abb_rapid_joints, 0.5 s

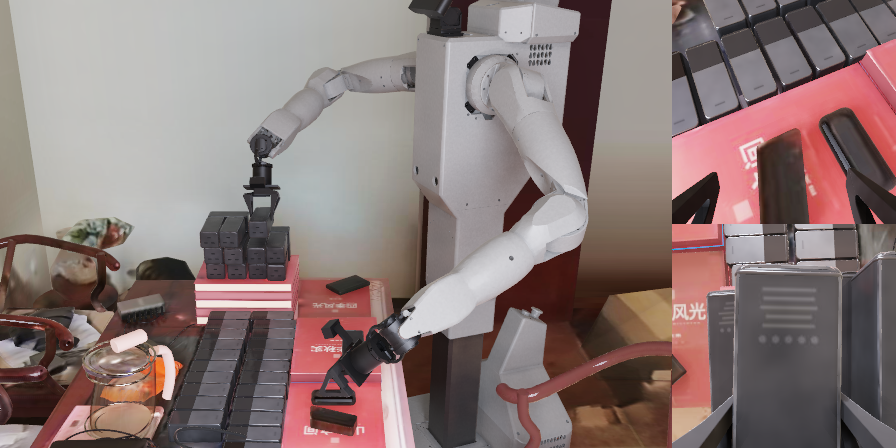R joints -70 -59 91 100 -46 -43 33, 573 -186 292, 14 41 -90, 92 -38 -2, 55. L joints 17 58 -30 -63 31 8 50, 607 521 159, 49 -50 -71, -71 -70 1, 78. Camera 1053 1762 996, -32 -88 -34, -94 34 0
T_ROB_R: MoveAbsJ [-70.3,-59.1,90.9,100.4,-46.1,-43.1,33.4], vmax, fine, tool0;
T_ROB_R: g_MoveTo 55.3;
T_ROB_L: MoveAbsJ [17.1,58.2,-30.4,-63.4,30.5,7.6,49.5], vmax, fine, tool0;
T_ROB_L: g_MoveTo 78.3;

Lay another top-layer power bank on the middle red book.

T_ROB_R: MoveAbsJ [-70.6,-59.1,90.5,100.4,-45.9,-42.8,33.3], vmax, fine, tool0;
T_ROB_R: g_MoveTo 14.9;
T_ROB_L: g_MoveTo 79.8;
